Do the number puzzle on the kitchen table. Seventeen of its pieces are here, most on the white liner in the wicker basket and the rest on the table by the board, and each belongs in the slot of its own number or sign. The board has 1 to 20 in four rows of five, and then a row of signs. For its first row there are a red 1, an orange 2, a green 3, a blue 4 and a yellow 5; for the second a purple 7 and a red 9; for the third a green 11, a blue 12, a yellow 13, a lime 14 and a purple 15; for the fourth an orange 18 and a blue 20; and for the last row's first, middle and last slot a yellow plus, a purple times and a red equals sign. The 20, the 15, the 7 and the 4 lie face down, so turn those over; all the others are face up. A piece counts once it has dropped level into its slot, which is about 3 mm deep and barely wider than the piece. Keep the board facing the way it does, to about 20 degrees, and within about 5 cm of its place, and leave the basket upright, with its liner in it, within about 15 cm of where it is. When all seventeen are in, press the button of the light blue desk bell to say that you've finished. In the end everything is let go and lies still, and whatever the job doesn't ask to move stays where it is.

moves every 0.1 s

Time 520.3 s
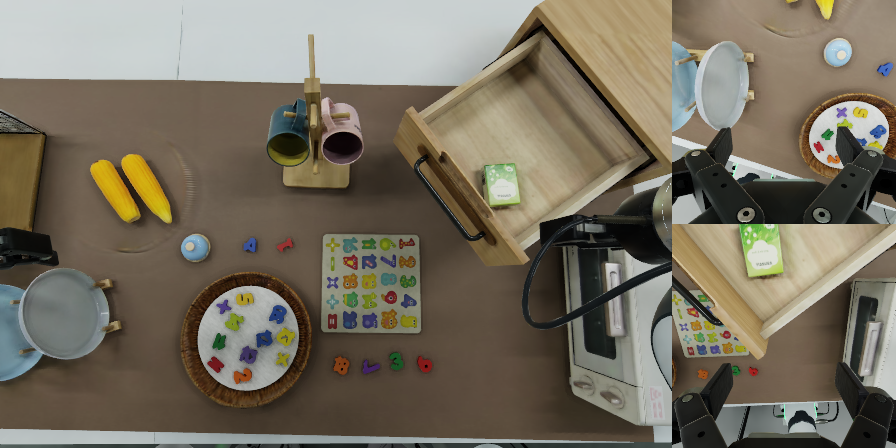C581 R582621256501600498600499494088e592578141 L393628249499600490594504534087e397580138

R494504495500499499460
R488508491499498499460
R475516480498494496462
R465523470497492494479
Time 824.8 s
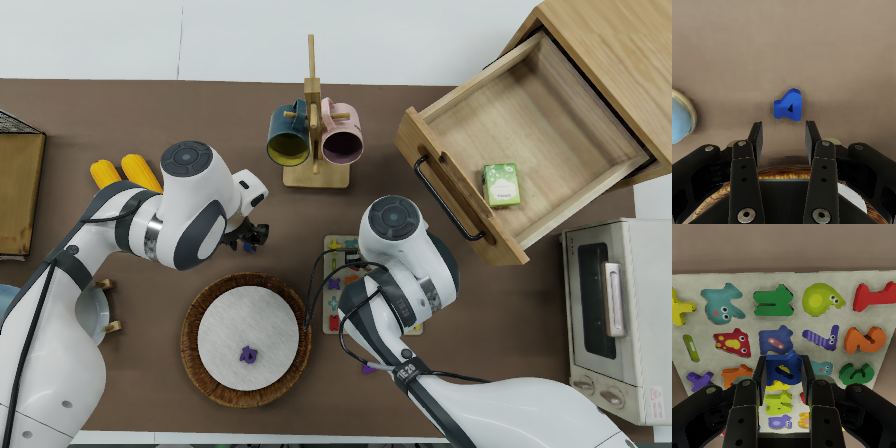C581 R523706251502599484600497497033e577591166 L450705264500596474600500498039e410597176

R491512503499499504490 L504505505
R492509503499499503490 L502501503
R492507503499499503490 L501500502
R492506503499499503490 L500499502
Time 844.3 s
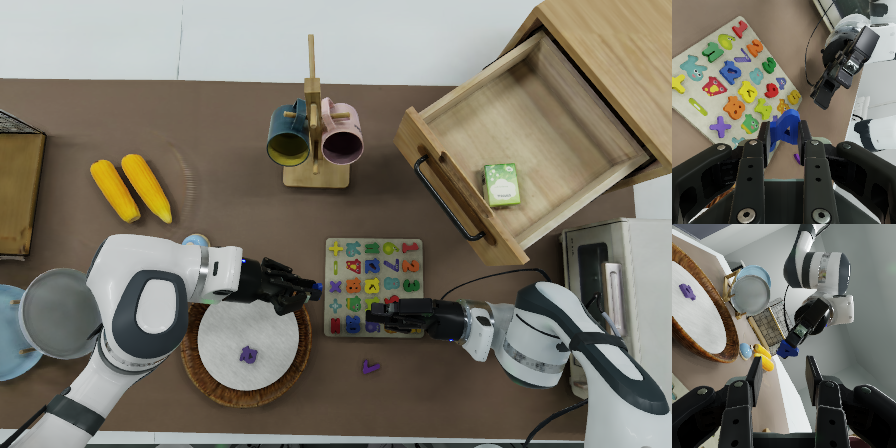C581 R516673229402487512516410540041e591582154 L494672239583554486534431436026e405582147

L535480465532514479490
L533489471525509485490
L530496476519506488490
L523505484512503493490
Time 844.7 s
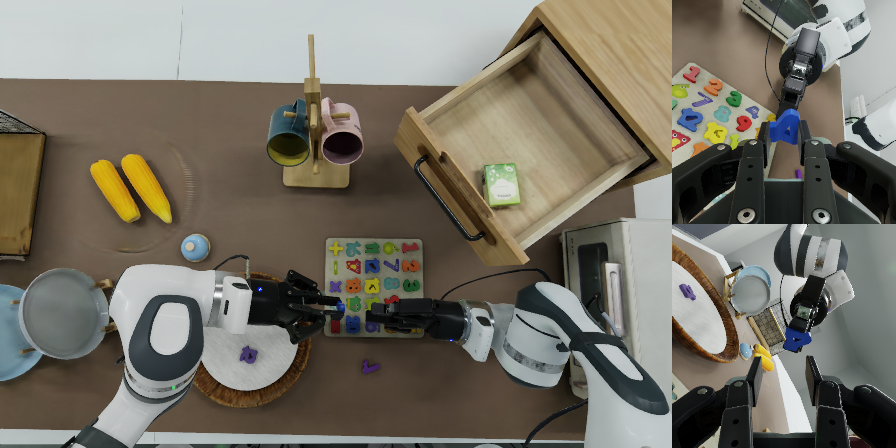C581 R516673229402487512516410540041e591582154 L504669231590541489515444418026e406581143

L517511490507501497490
L511511495504500499490
L509510498
L507508499
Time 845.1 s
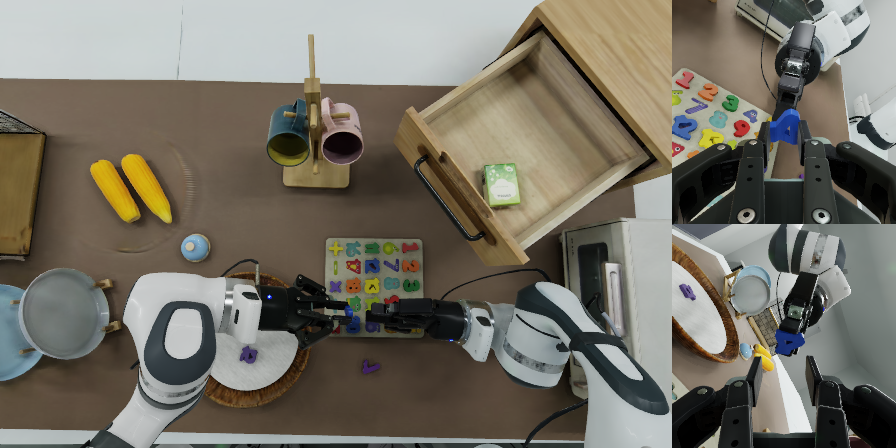C581 R516673229402487512516410540041e591582154 L507671229591540490514447416026e407581144

L506506499
L505504499
L505502499
L505501499
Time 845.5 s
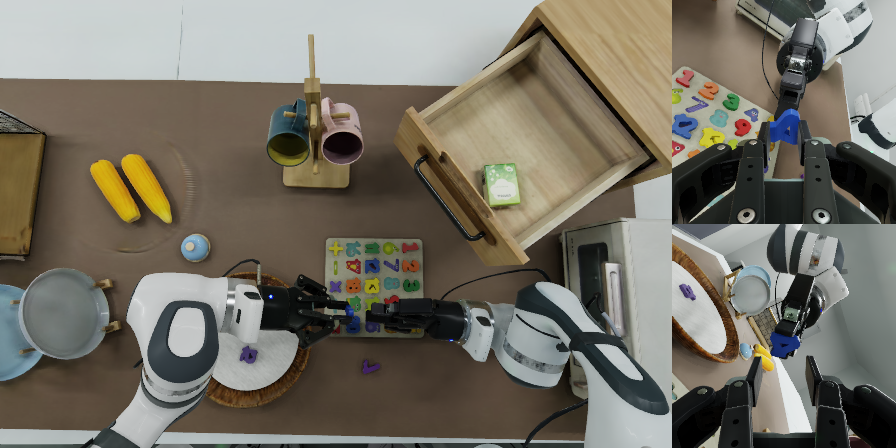C581 R516673229402487512516410540041e591582154 L507672229591540490514448416026e407582144

L505500499
L504500499
hold
hold
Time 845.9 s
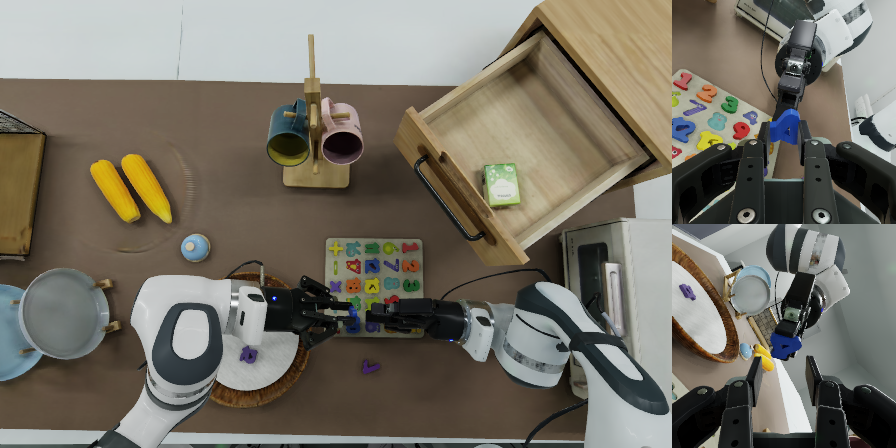C581 R516673229402487512516410540041e591582154 L509672229591540490514448416026e407582144

hold
L498501501
hold
hold
hold
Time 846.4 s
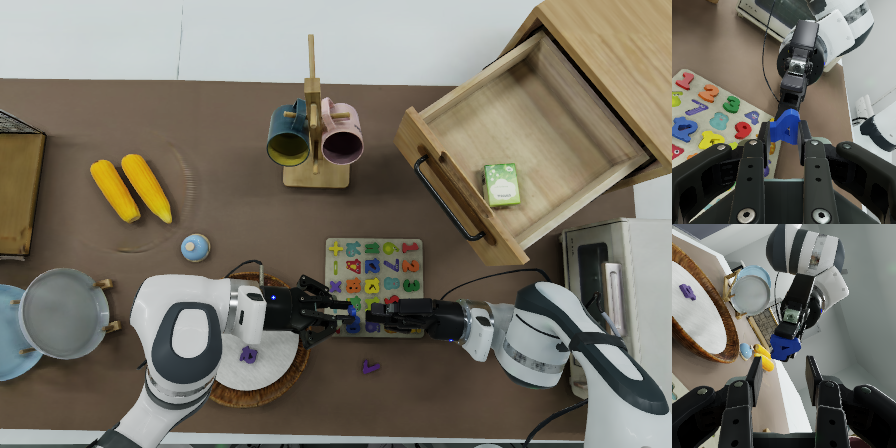C581 R516673229402487512516410540041e591582154 L508673229591540490514448416026e407582145

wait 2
R494499500
R488497500
R486497501
R485496503
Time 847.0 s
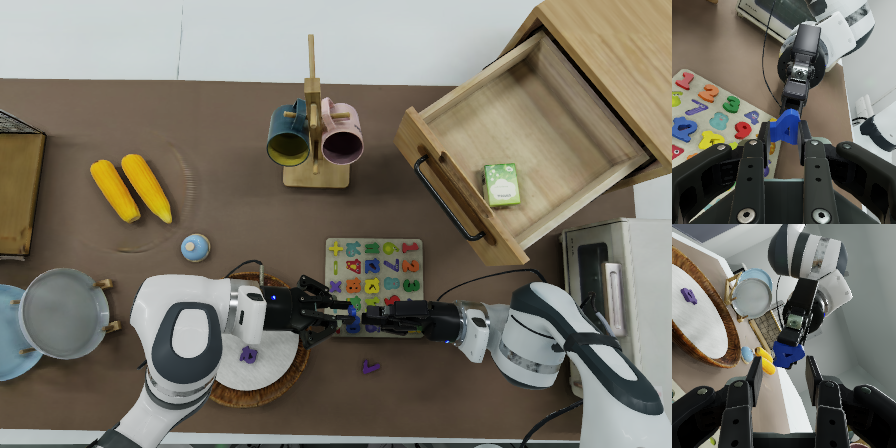C581 R513673227401488510516410540041e590582154 L509673229591540490514448416026e407582145

R487495505
R488495506
R489494507
R490494507
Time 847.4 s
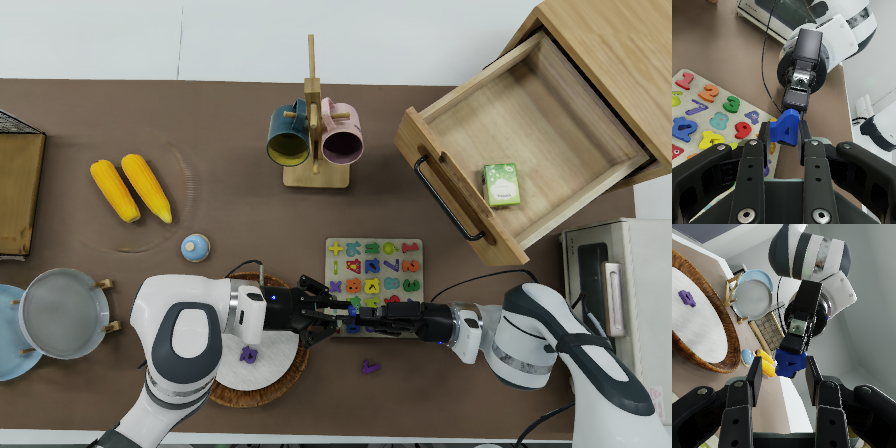C581 R510673227401487510516410540041e589582154 L509673229591540490514448416026e407582145

R491494507
R492494507
R494494507
R496494507
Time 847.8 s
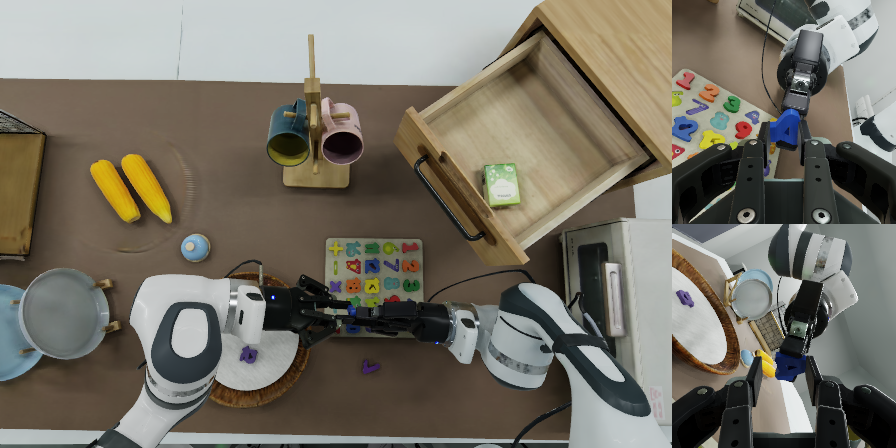C581 R509672227401488510516410540041e589582154 L508673229591540491514448416026e407582145

R496494506
R496494506
R497495505 L501499498
R497496503 L501499498
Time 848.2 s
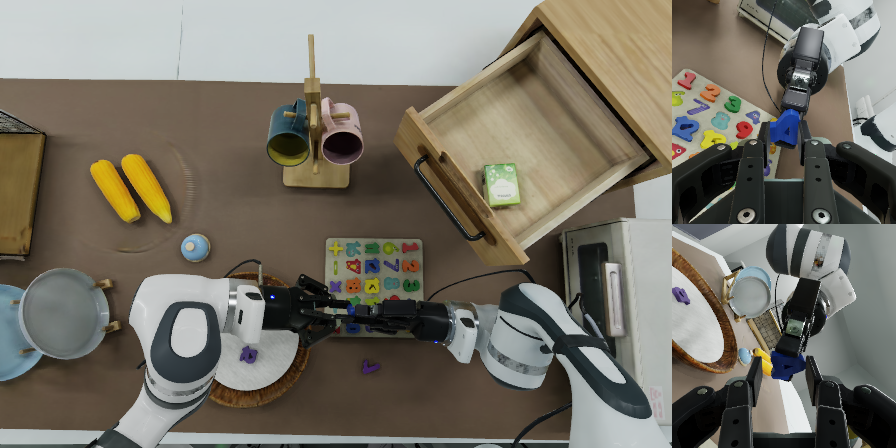C581 R508671228401487512516410540041e589582153 L508673230591540491514448416026e407582145

R498497502 L502499498
hold
R502501500
R503502500
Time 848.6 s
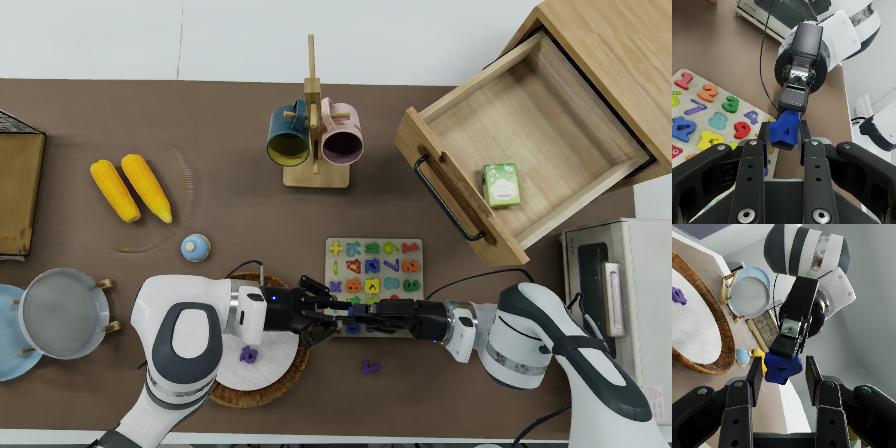C581 R508671229401488512516410540041e589582153 L509673229591540490514448416026e407582145

R502502500
R502501500
R502501500
R502501500
R502501500
R502501500
R502501500
R502501499
R501501499
hold
R500501499501500500460
R500500499501500500460
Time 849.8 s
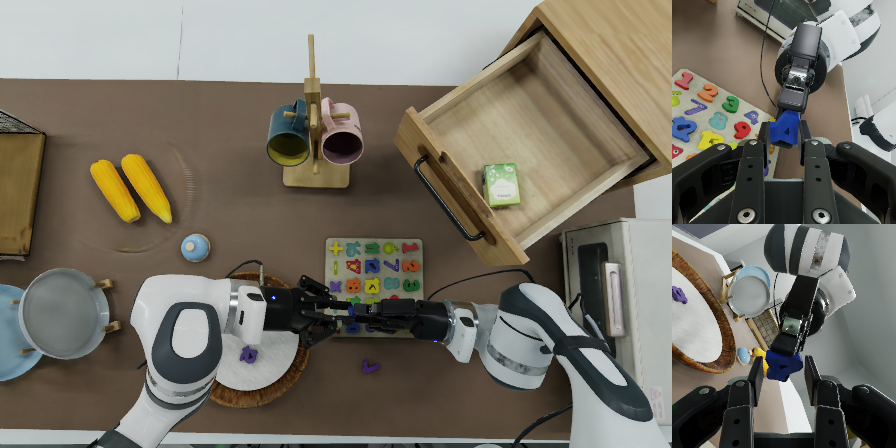C581 R508671229401488512516410540036e589582153 L509673229591540490514448416026e407582145

R500500499501500500461
R500500499501500500469
R500500499501500500469
R500500499501500500469
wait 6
L500499500500500500514
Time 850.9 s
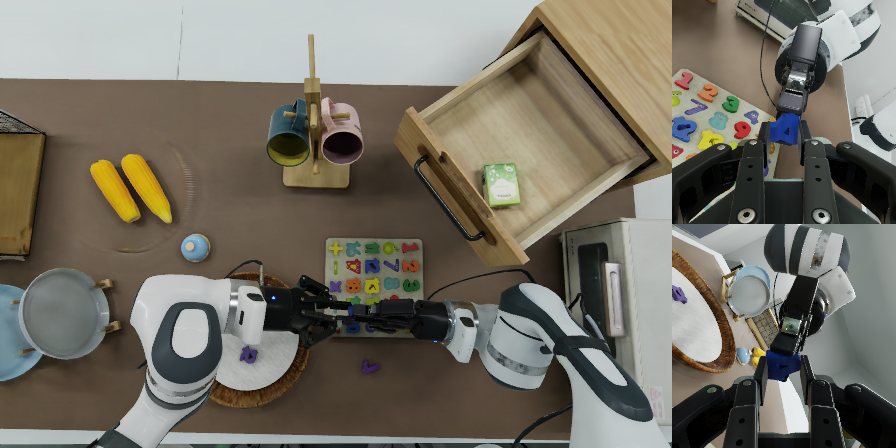C581 R508671229402488512516410540032e589582153 L509673229591540490514448416026e407582145

L500499500500500500509
L500499500499500500509
hold
L499502499
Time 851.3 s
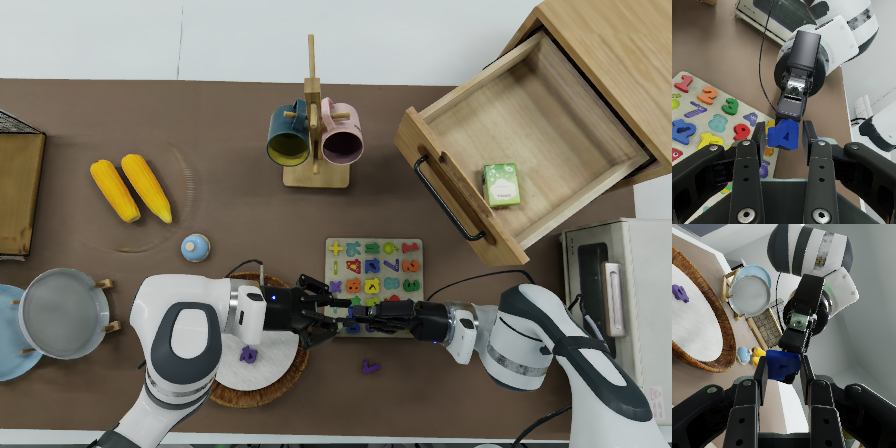C581 R508671228401488512516409538032e589582153 L509672229591540490513448415035e407582144

R500498501 L499503499
R500498501 L499503499
R500498501 L499503499
R500498501 L499503499
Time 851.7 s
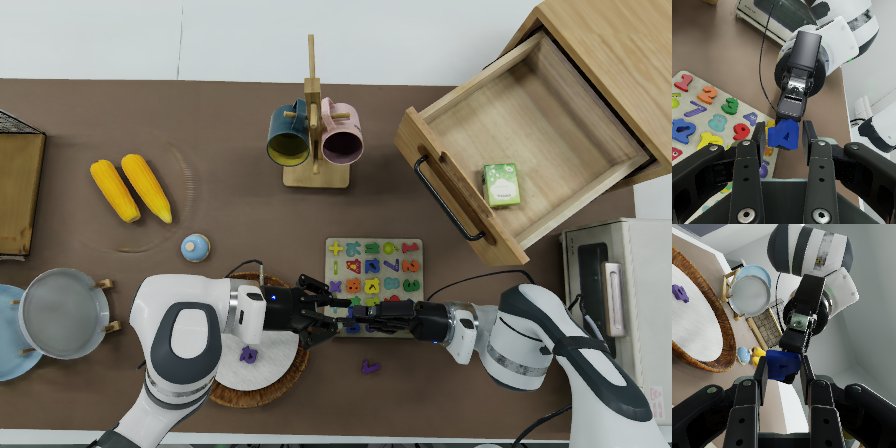C581 R508671228401488512516409539032e589582153 L509672229591540490514448416035e407582144

R500498501 L499503499
R500498501 L499503499
R500498501 L499503499
R500498501 L499502499
R500498501
R508501502501499500490 L493499500
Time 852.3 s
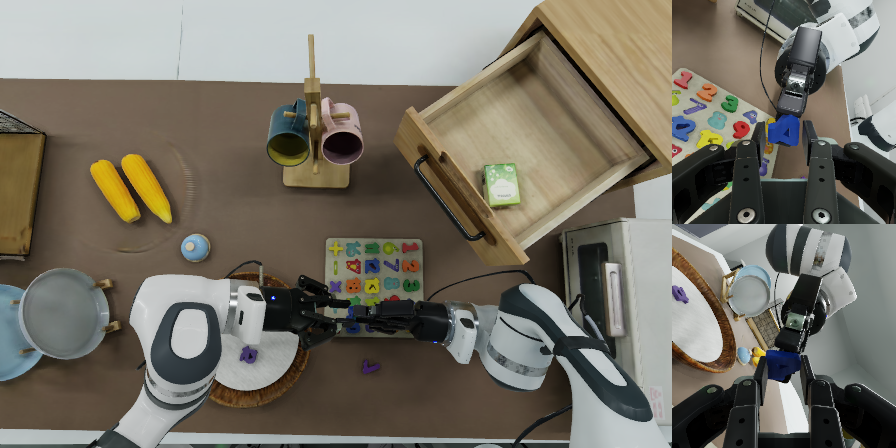C581 R508671229402488512516409539032e589582153 L508672229591540490514447416035e407582144

R516504502503500499490 L485498499
R523512502518500488490 L469502495506503509500
R528520500534499478490 L454505490512505517500
R526523499546497470490 L445509483520510530500
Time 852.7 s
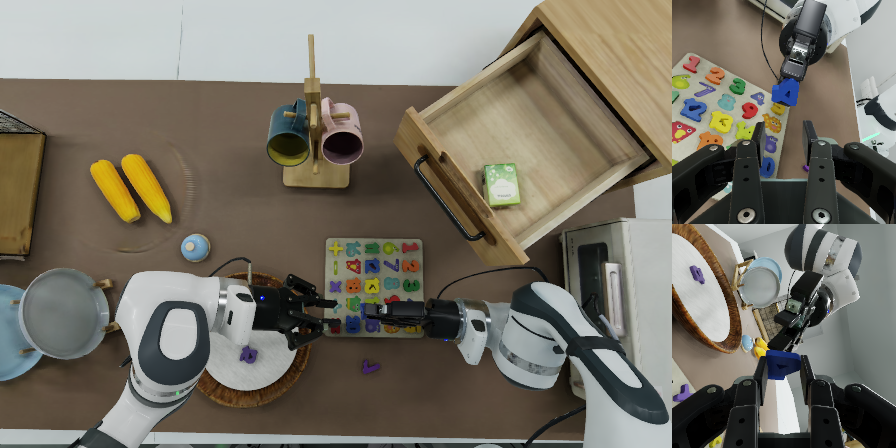C581 R515675230401497512506403522032e590581151 L500675228586550487514454412035e406581141

R523521498552494467490 L440513478525513540500
R519518497554489466490 L442516477528516546512
R517518497555485465490 L445518477528519548512
R514518497554480466490 L449520478525522548512
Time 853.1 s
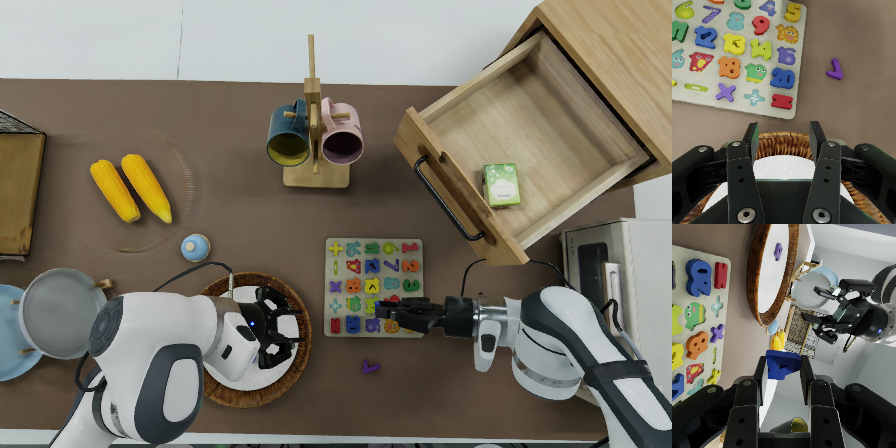C581 R522680230404526508473409470032e591578141 L482682221552585489508483402046e406580127

R512518496553476467490 L450521481523524548500
R511519497551471468490 L453520485518523543500
R512519498549468469490 L456519487514522539500
R512519499546464470490 L461517488509518531500
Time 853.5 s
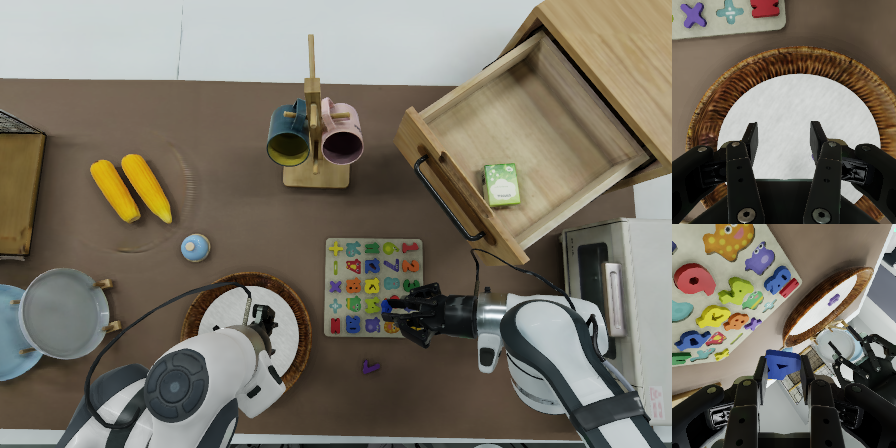C581 R526685229416554503463448423032e591577133 L468689216507600499487500401047e409580118

R512519499543461471490 L466515488505515525500
R512519499540457472490 L472512491503511518500
R511519500537454473490 L477509492503508514500
R511519501533450474490 L484506494502506509500
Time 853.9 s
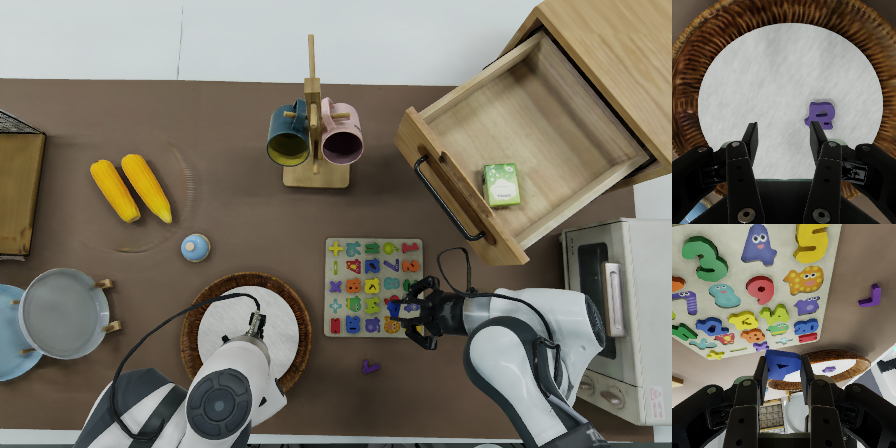C581 R531691228437577497492490401032e590576130 L459693213488599502476499403047e410581117

R511519501530447475490 L489503495502505506500
R512520502525445477490 L494500497502503504500
R512522503522443478490 L497499499502503502500
R513526504516441479490 L499498499502502501500
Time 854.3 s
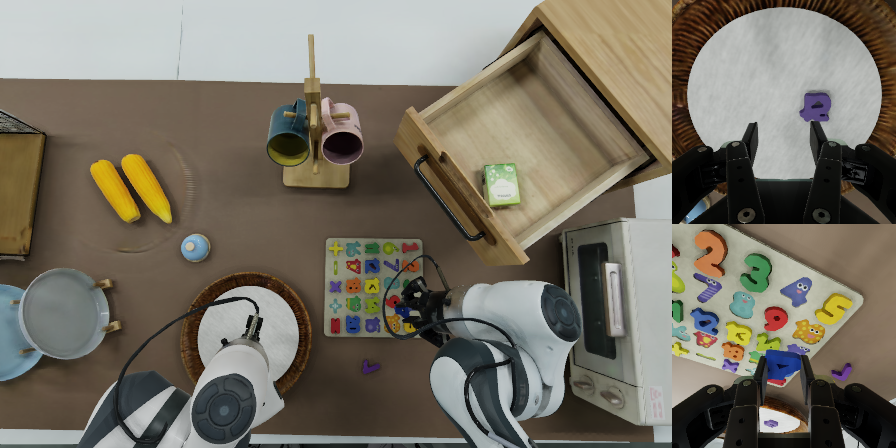C581 R536694227459591493538510408032e589576131 L457694212484599503475499403047e410581116

R513529505512439479490
R513531504506444482490 L501498500
R513532503502449485490 L502498500
R510530502499465490490 L502499500
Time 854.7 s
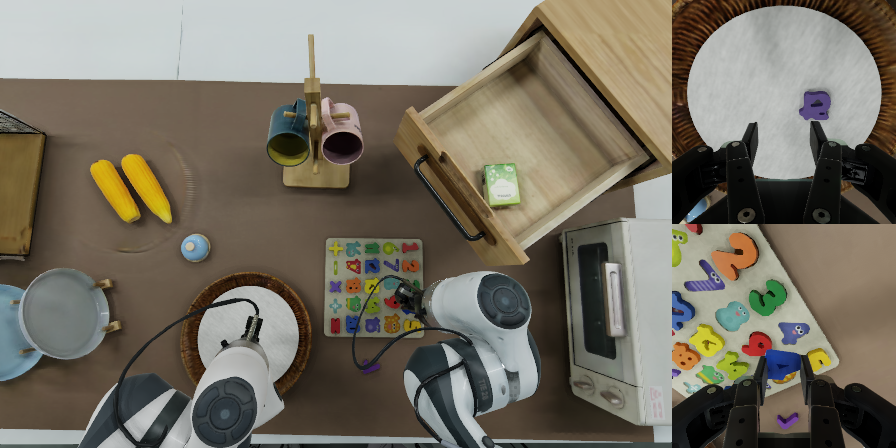C581 R542702227487599488584504446032e587577137 L457694212484599504474499403047e411581115

R507527502497478495490
R503521501497487498490
R500516502498491499490
R500512503499493499490
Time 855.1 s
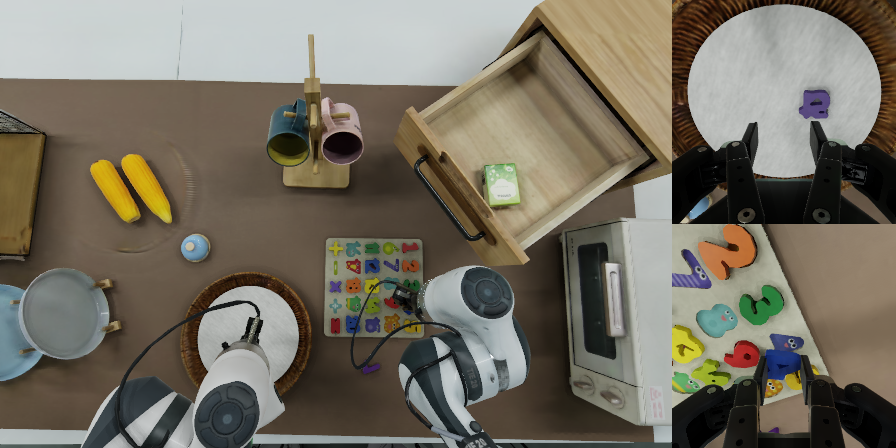C581 R544707227491599485589501455032e586578141 L456693212483598505473500404047e411581113

R499511504499494499490 L502501501
R499509504499494500490 L502501501
R498509504499495500490 L503501501
R498508504499495500490 L503501500
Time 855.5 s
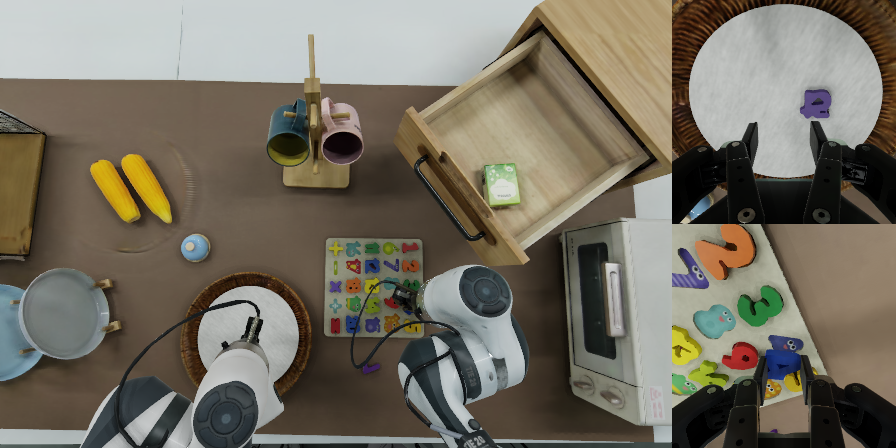C581 R544707227492599485590501455032e586579142 L456693212483598505473500404047e411581113

R498508504500495500490 L502501500
R498507504500495500490
R498507504500495500490
R499507503499496500490
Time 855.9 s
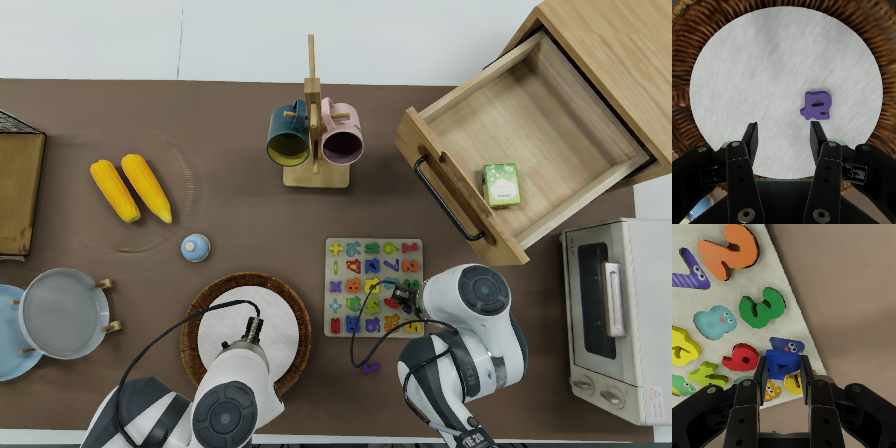C581 R544708227492599485591501458032e585579143 L457694212484599505473500404047e411581113

R499505502499497500490
R499503502
hold
hold
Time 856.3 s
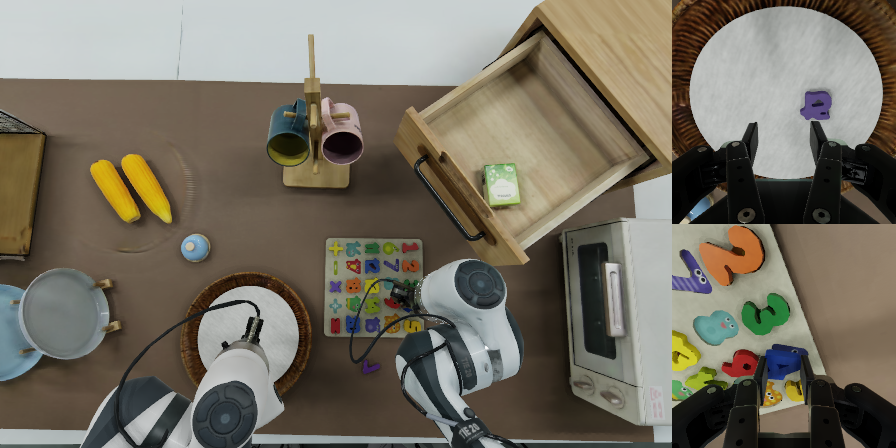C581 R544709228492598484591501459032e585579145 L457694212484599505473500404047e411581114

R500498499
R500499498
R500499498
R501499498
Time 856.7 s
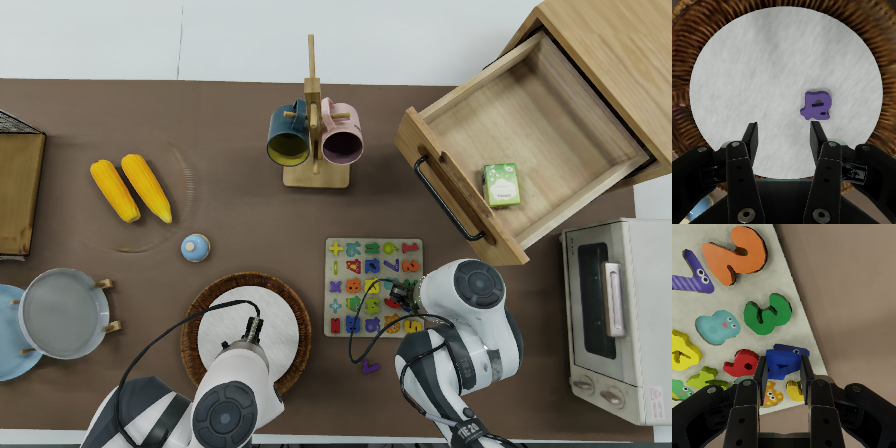C581 R543709228492598484592501460032e585579145 L457694212484599505473500404047e411581114

R501499498
R501499498
R501499498
R501499498
R502496495
R503494492
R504496491
R504500491
R504501491
R503500492
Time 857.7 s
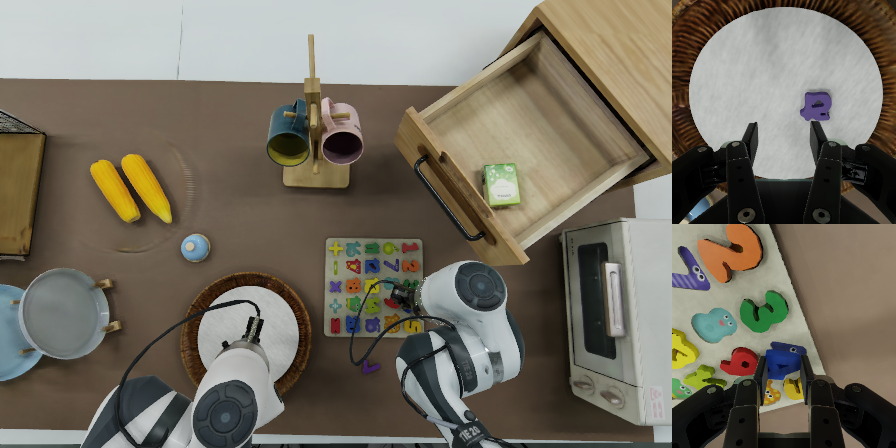C581 R544709227492598484592500460032e585579144 L457694212484599504473500404047e411581114

R502499494
R502499495
R502499495
R502499495
R501498496
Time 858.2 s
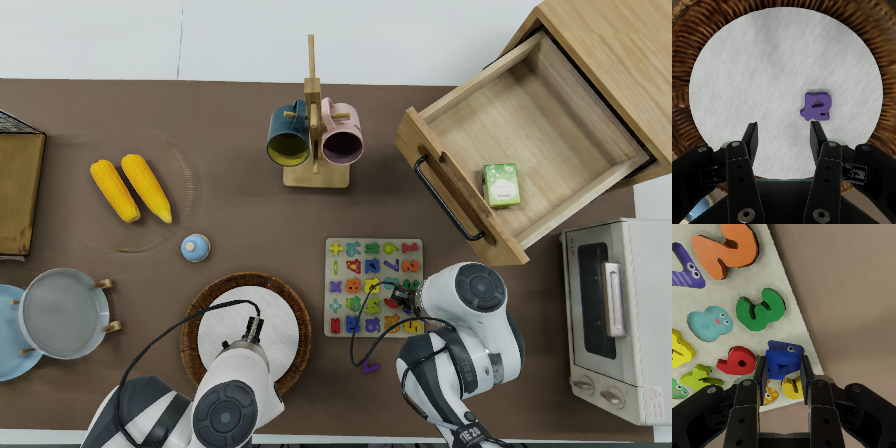C581 R544709227493598484592500460032e585579144 L457694212484599504473500404047e411581114

R501498497
R500499498
hold
hold
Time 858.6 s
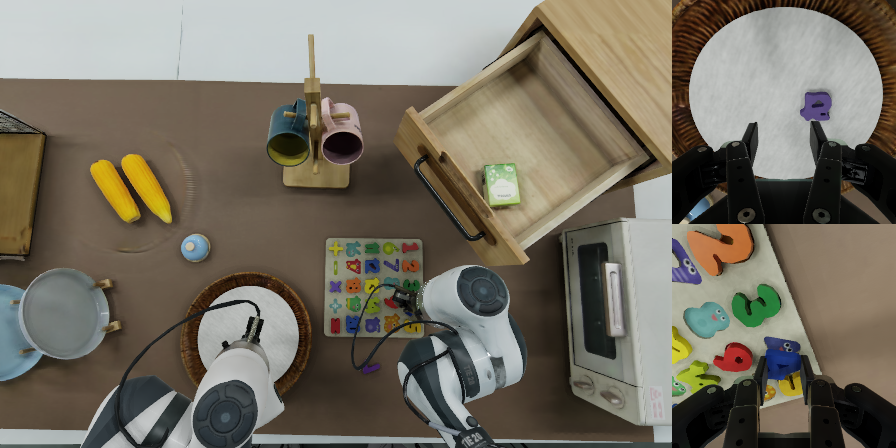C581 R545709226493598484592500460032e585579143 L457694212484599504473500404047e411581114

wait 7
R499502503500501500490
R501503506500502500490
R501504506
R501505506
R500505505
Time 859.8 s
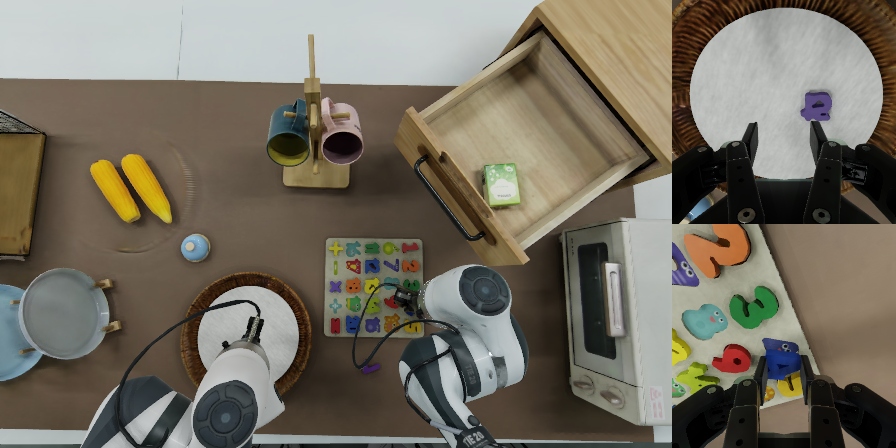C581 R545709226493598484591500459032e585579143 L457694212484599505473500404047e411581114

R499505505
R499505505
R499505506
R499505506
R499505505
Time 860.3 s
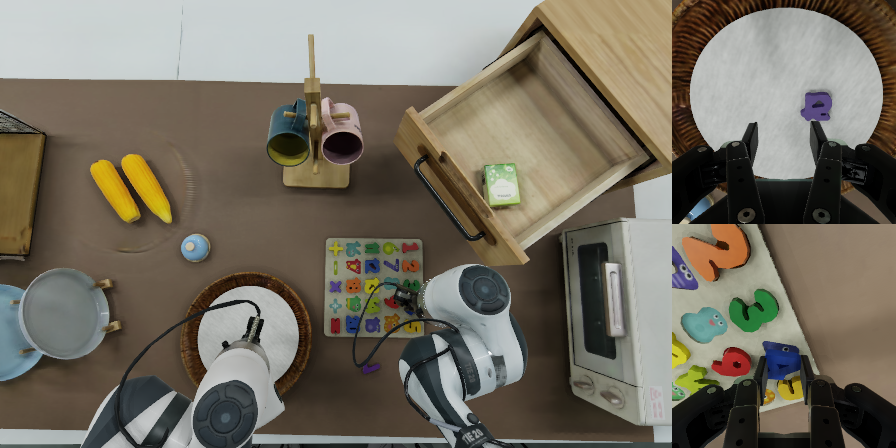C581 R545710226492598484591500459032e585579143 L457694212484599505473500404047e411581114

R499503505
R499501504
R499500504
R500500503
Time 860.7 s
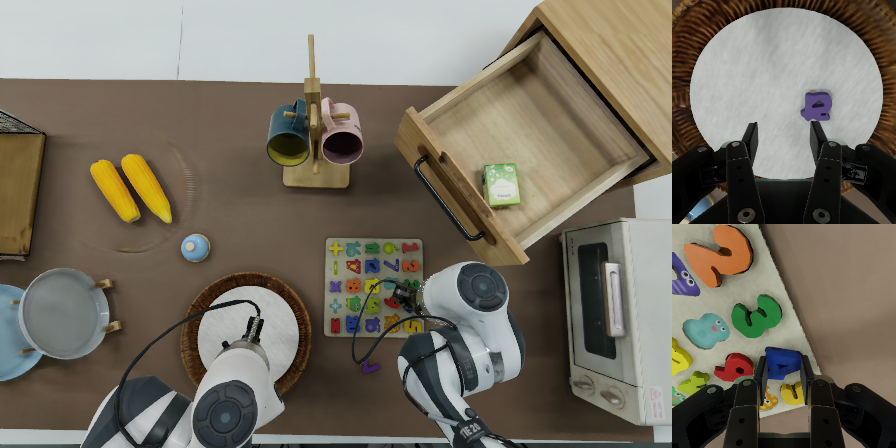C581 R545711227492598484591500458032e585579145 L457694212484599505473500404047e411581114

hold
hold
hold
hold
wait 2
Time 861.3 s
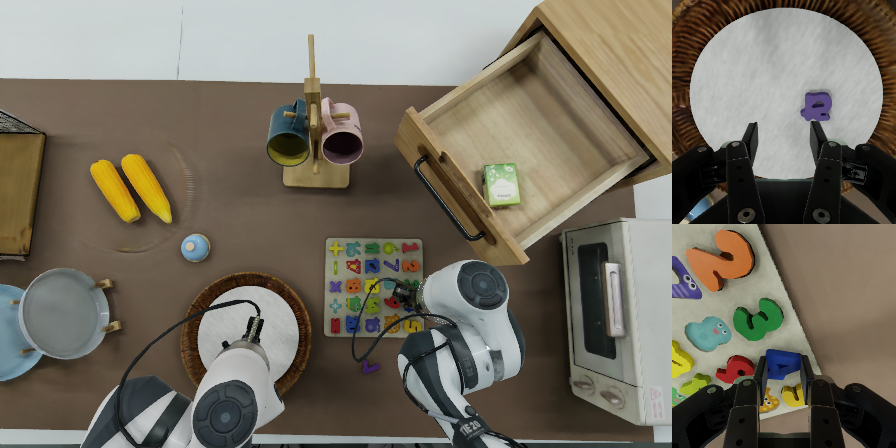C581 R545711228492598484591501458032e585579145 L457694212484599504473500404047e411581114

R501500499500500500514
R501500499500500500509
R501500499500500500509
hold
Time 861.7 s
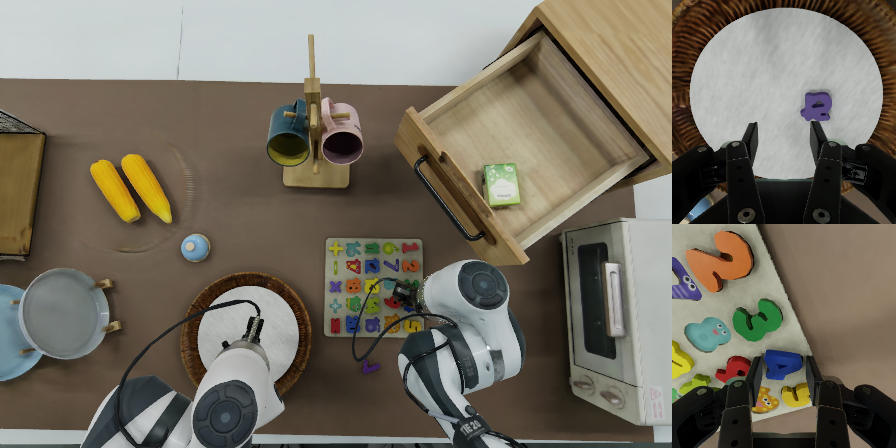C581 R545711228492598484590501457041e585579145 L457694212484599504473500404047e411581114

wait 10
R500496499
R500492499
R500490499501500499500
R500487499
R500486499504500498500
